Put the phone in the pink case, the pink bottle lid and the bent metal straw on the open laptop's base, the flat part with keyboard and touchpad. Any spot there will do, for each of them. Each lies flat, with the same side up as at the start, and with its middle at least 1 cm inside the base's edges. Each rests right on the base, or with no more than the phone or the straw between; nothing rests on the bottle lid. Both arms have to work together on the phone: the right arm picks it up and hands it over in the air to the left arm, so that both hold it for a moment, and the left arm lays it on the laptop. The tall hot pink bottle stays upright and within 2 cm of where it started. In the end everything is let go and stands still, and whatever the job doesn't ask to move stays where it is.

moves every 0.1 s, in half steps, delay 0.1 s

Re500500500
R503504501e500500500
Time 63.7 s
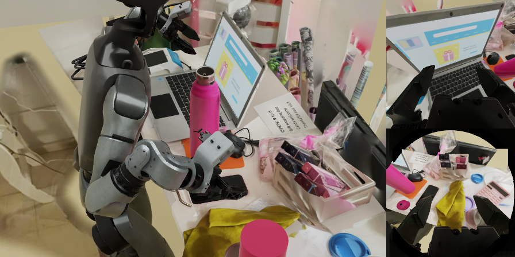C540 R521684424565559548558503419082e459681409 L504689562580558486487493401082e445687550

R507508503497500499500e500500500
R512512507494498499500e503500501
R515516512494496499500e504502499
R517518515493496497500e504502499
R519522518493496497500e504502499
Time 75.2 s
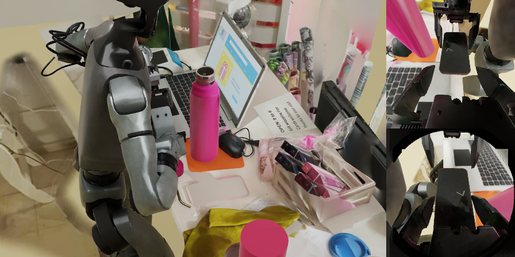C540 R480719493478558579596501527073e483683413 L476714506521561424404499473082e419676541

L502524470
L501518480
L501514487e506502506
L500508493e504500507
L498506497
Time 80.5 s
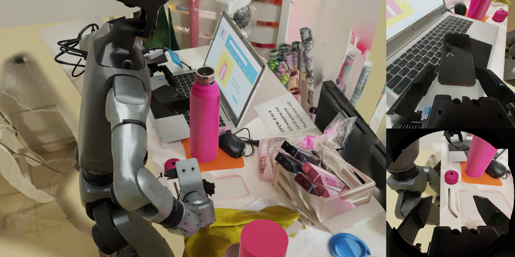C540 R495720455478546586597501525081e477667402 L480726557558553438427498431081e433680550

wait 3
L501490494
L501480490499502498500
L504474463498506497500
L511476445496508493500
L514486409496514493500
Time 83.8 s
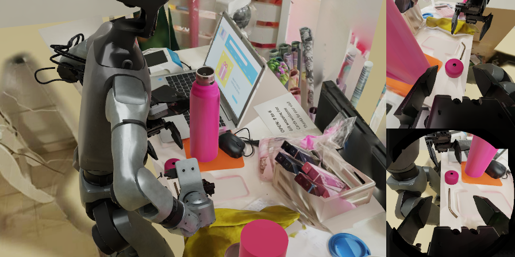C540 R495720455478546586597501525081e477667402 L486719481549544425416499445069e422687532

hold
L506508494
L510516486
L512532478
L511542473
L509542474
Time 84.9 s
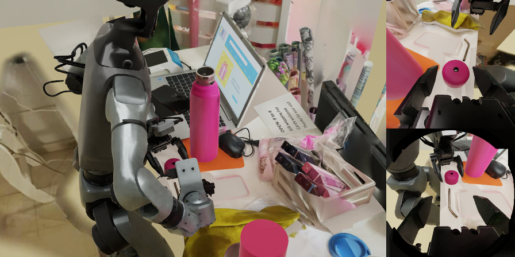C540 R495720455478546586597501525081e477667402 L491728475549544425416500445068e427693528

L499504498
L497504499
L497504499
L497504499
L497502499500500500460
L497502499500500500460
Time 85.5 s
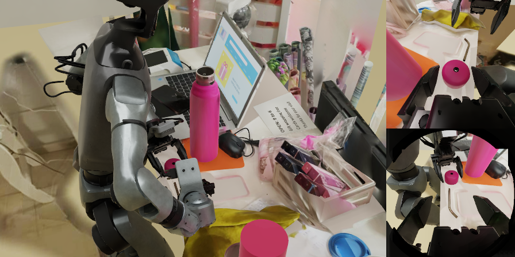C540 R495720455478546586597501525081e477667402 L491728475549544425417499445057e427694528

L500500500500500500460
L500500500500500500460
L500500500500500500460
hold
hold
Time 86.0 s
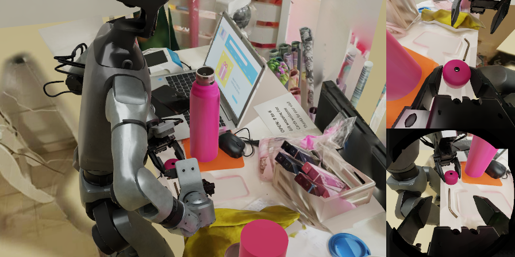C540 R495720455478546586597501525081e477667402 L490728475549544425417499445050e427693528

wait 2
L496490505500502500490
L494482509498504501490
L487470528497508502490
L482466546495512503490
L481468573495514503490
L488468590494512502490
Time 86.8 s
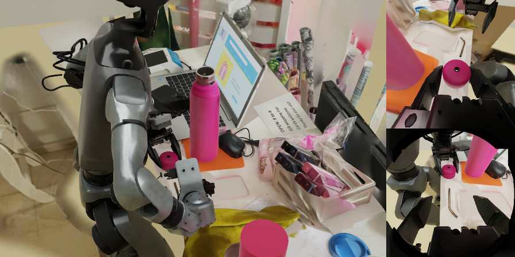C540 R495720455478546586597501525081e477667402 L486725480543545422413496450050e426690533

L511470606494506499490
L530474613
L554482616498494494490
L567484614502488492490
L571488606504484492490
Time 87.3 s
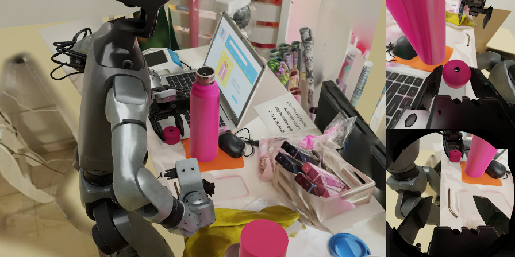C540 R495720455478546586597501525081e477667402 L488722499538544419411494455050e427684543

L568492599503484493490
L559494581503486493490
L550498570502486496490
L535500552502490496490
L527504540502492496490
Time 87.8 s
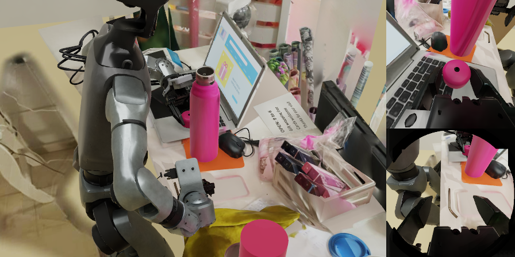C540 R495720455478546586597501525081e477667402 L501722517546544423415496447050e435687547

L517506525502494496490
L514506517502496496490
L508504512
L508502512
L508500512
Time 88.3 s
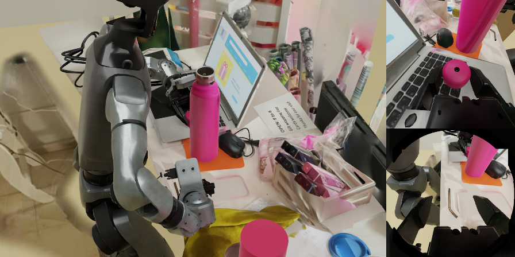C540 R495720455478546586597501525081e477667402 L503724520548544424416496445050e437688547

L508498512
L507498510503498498518
L507498510503498498519
L507498510503498498516
L508496509
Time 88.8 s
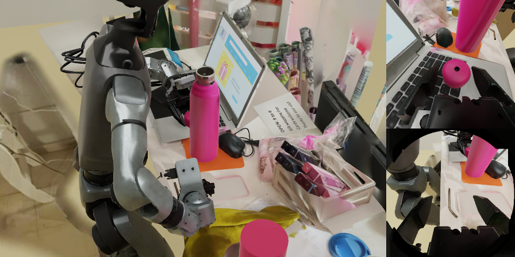C540 R495720455478546586597501525081e477667402 L503724520548544424416497446066e437688547

L507494507
L503496505
L502498503
hold
hold
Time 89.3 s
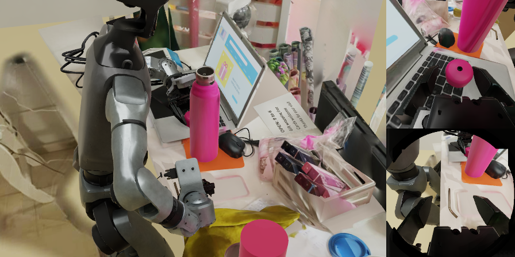C540 R495720455478546586597501525081e477667402 L504724521549544424416498445067e437688547

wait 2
R496510508500500500468 L496490505
R490520517500500500468 L493480512
R481536525500500500468 L486464522
R478544529498500501484 L482456527
R483546521498500501483 L475448538
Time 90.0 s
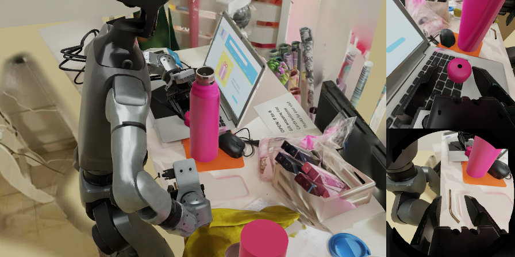C540 R494722457478545586597501524045e476669403 L503722523549545425417499445067e436686548

R486542512497500502489 L473442547
R491534504498500501490 L473446547
R494524502500498500495 L477452544
R496516501 L482464534
R494510502 L487474528
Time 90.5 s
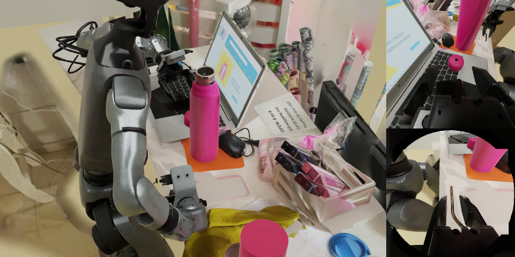C540 R492730460479546587597501523024e475676406 L496711533548545425416499445067e431678551

R494506502498498501495 L496484515
R495504503500498500495 L498492508
R495502503 L498498504
R494502502
R494502502
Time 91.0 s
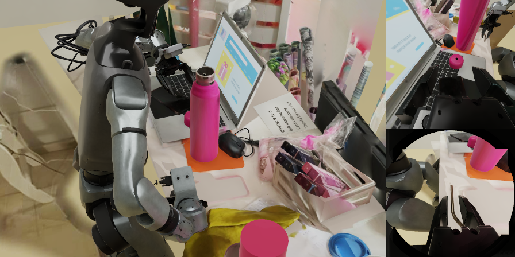C540 R492731460479546586597500523020e475677406 L495709536549544425416500445067e430677551

R494502502
R496502501499498503480
R498502501499498503480
R500502500498500501493
R499502498498502501495
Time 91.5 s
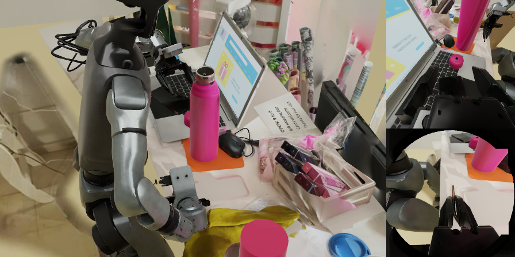C540 R491731460478546586597500525006e475677406 L494709536549544425417499445067e430677551

R499502498498502501495
R501502497500500500495
hold
hold
hold
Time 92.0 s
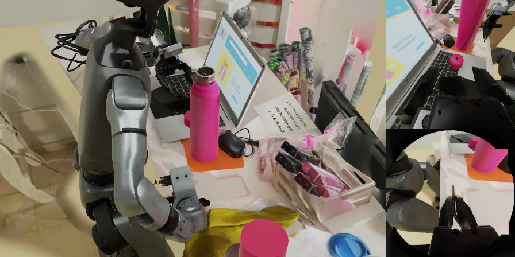C540 R491731461478545587597500524006e475677406 L494709536549544425417499445067e430677551

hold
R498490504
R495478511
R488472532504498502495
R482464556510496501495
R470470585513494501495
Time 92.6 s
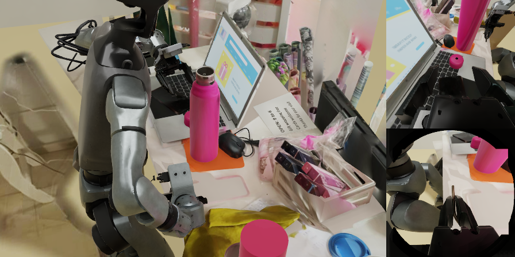C540 R490730461477547585597503525006e475675405 L494709536549544425417499445067e430677551

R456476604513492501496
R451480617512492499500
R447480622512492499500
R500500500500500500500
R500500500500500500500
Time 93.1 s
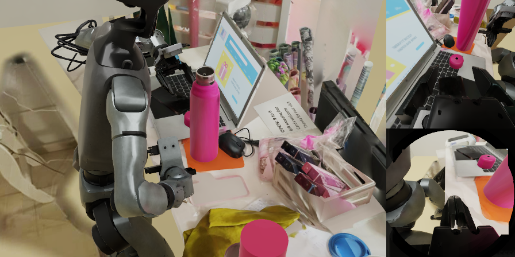C540 R481726483473541587596503528000e475681409 L494709536549544425417499445067e430677551

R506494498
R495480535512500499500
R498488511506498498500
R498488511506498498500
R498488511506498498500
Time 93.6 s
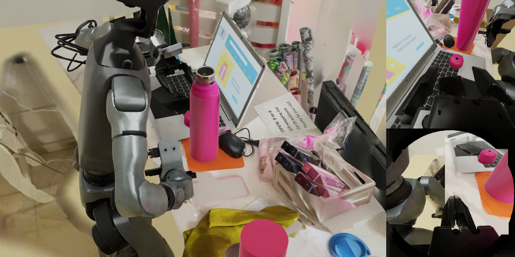C540 R482728481473542587596505527000e475680408 L494709536549544425417499445067e430677551

R501480497505498497500
R505474482505500497500
R514470459505500497514
R522468447505504497507
R525470440504504495514
R525476437502504496509
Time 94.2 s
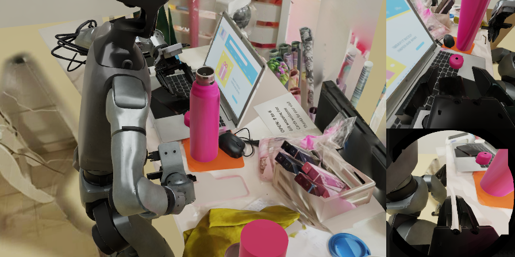C540 R483724475474543587596503527008e475675405 L494709536549544425417499445067e430677551

R525476444504504495527
R523478448501504494521
R520480458501504494526
R517484464501504494516
R517488474502504496514
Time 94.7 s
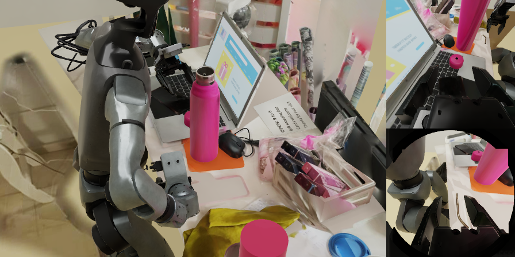C540 R486721461477544587597501525047e475667402 L494709536549544425417499445067e430677551

R513490479502502496507
R511492488
R507494493
R508496497
R508496497
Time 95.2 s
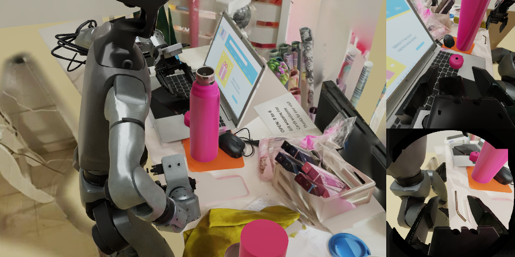C540 R487719459478544587597500525057e474665401 L494709536549544425417499445067e430677551

R508496497
R508496497
R506498498
hold
hold
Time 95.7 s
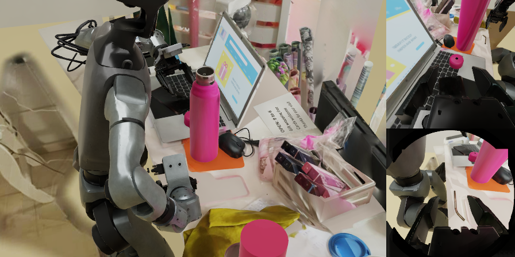C540 R488719458478544587597499524057e475665401 L494709536549544425417499445067e430677551

hold
hold
R501512509497500499493
R502522518496500501493
R501540526494500502483
R497550528495500503486
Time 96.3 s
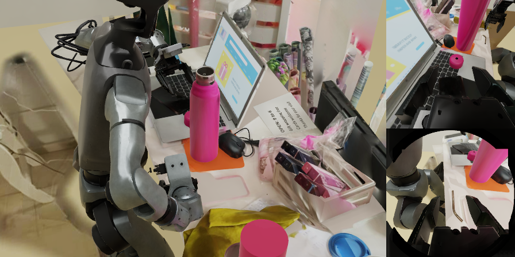C540 R489721460479544587597499524048e475667402 L494709536549544425417499445067e430677551

R496552519494500502483
R494548509494500502489
R492536503494498502490
R493528500497498502495
R493518500
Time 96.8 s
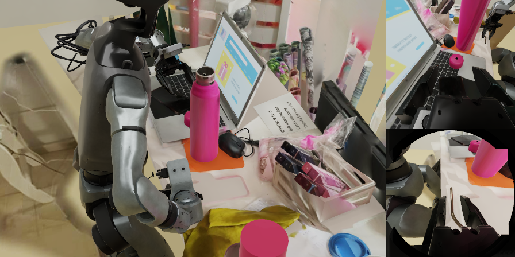C540 R490729464480546586597500523025e475675405 L494709536549544425417499445067e430677551

R493512500
R491506501500498500495
R492504503500498500495
R493502504
R493502504
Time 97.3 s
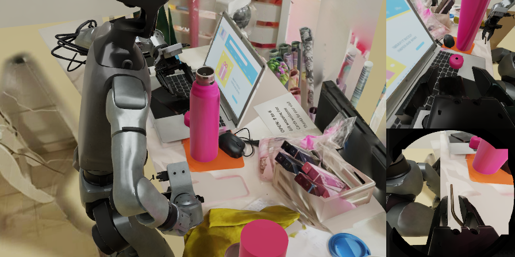C540 R490731463480547586597501523020e475676406 L494709536549544425417499445067e430677551

R492502503
R496502501
R496502501500498500480
R497502499500500500480
R500502500498500501493
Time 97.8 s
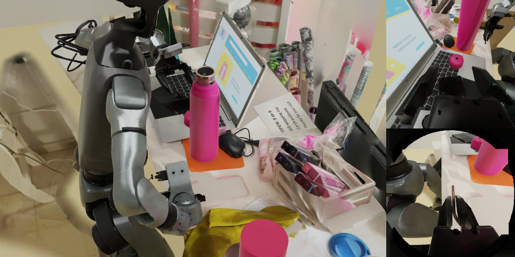C540 R489731464479546586597500524008e475676406 L494709536549544425417499445067e430677551

R500502500498500501495
R499502498498500501495
R501502497500502500495
hold
hold
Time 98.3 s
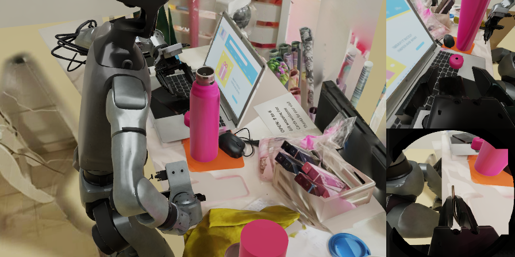C540 R489731464478546586597500524006e475676406 L494709536549544425417499445067e430677551

hold
hold
R499492503
R498480508501500502495
R488472529504496502495
R485464549508496502495
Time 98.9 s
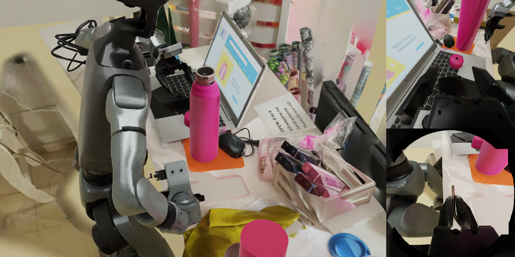C540 R488730464478547585597502524006e475676406 L494709536549544425417499445067e430677551

R473468578513494501495
R463474595513492501495
R454480610513492501495
R451482614510492501495
R454482618507494500495
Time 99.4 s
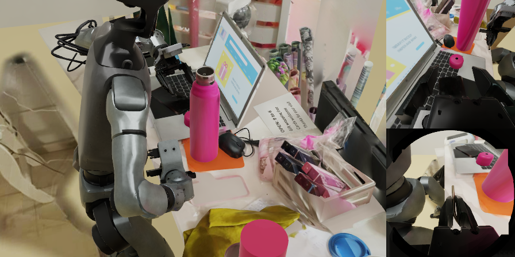C540 R482726482474541588596503527006e475680409 L494709536549544425417499445067e430677551

R458478620508496497495
R470482614501500497495
R483484610497504495495
R497488596492508496495
R506490585491510497495
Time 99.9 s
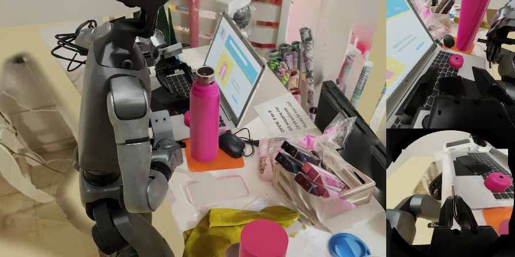C540 R476724507476541588597501526006e476693422 L494709536549544425417499445067e430677551

R514498560491508497495
R515502543493508497495
R508506523496504498495
R502500518
R499496513505498497495
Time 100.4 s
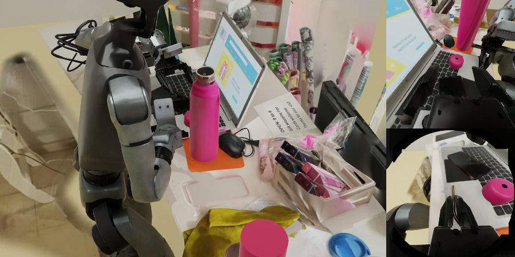C540 R479726517482549586598503519006e478698433 L494709536549544425417499445067e430677551

R499498510
R498496508
R499496506
R499496506501500497518
R499496506501500497518
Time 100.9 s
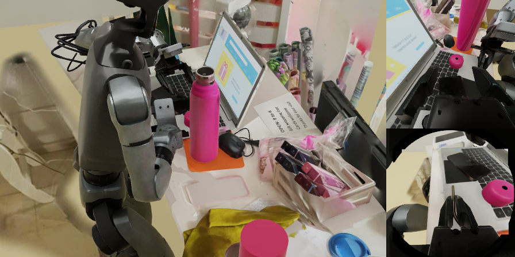C540 R479727518482547586598502519007e478698434 L494709536549544425417499445067e430677551

R501496504501500497514
R505496504
R505496504
R505496504
R505496504
R506496506
R506496506
R505496504
R505496504
R505496504
R505496504
R505496504
R505496504
R505486504502500496505
R502476503502498496505
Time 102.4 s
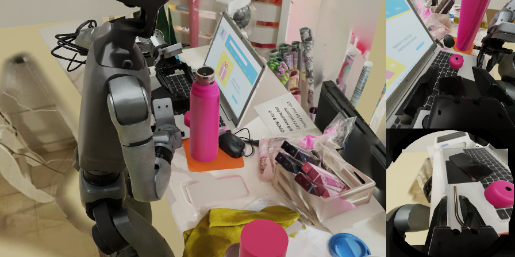C540 R478727518481547586598503520022e478698434 L494709536549544425417499445067e430677551

R501464504502496496515
R496452505505492497513
R490446507508490497520
R487450506507490500514
R488458508507492500513
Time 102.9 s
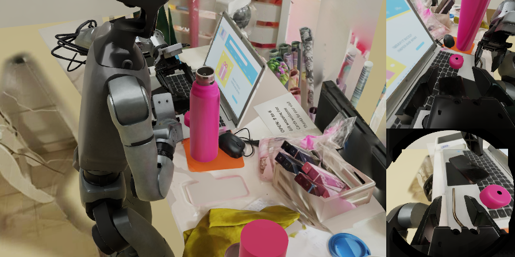C540 R479722517481550584598501522047e480697434 L494709536549544425417499445067e430677551

R491464508507494500507
R494470509507494500500
R494474509510496501500
R493476512510496501500
R493476512510496501500
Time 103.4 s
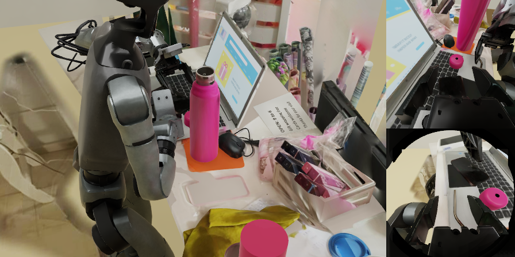C540 R478720517479551583597502524057e481697435 L494709536549544425417499445067e430677551

R495478511509496499500
R495478511509498499500
R496482508507498500500
R496488505
R498494504
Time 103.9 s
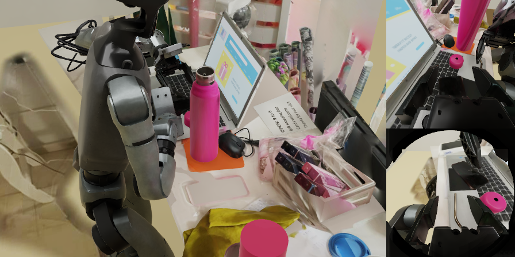C540 R478718518478548585597501525057e481697435 L494709536549544425417499445067e430677551

R499496503
hold
hold
hold
hold
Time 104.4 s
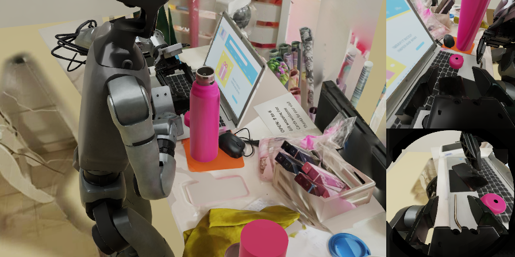C540 R477717518477547585597501525057e481697435 L494709536549544425417499445067e430677551

hold
hold
hold
hold
hold
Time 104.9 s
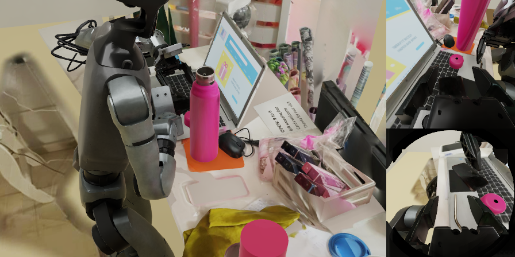C540 R477717518477547585597501525057e481697435 L494709536549544425417499445067e430677551

hold
hold
hold
hold
hold
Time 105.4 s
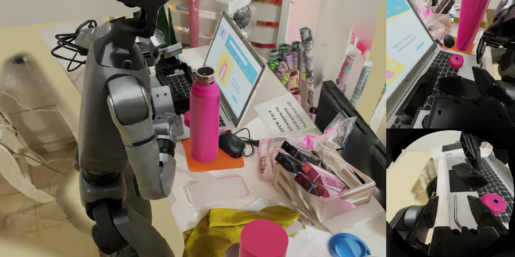C540 R477717518477547585597501525057e481697435 L494709536549544425417499445067e430677551

done
